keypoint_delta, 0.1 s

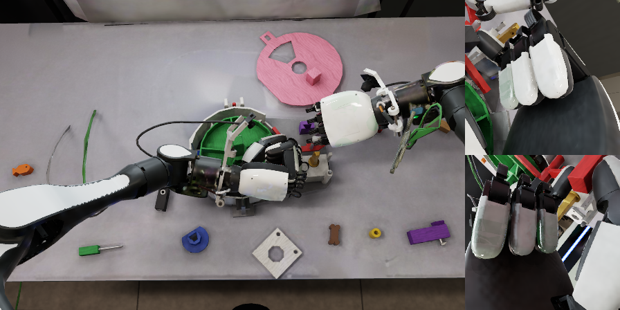R 173 795 319, -11 98 -18, 99 13 7, 17, tips 33 90 71, 37 50 76, 25 72 2, 41 69 -11, 56 66 -23. L 86 777 293, 45 71 55, 83 -11 -55, 14, tips 29 -93 71, 31 -57 77, 11 -76 7, 25 -76 -5, 41 -76 -18. Camera 856, -3 94 33, 100 3 0

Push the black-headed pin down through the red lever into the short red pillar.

R499500500490498499513501500t500502500i500500500 L501499500511499493492502506t500499500i500500500
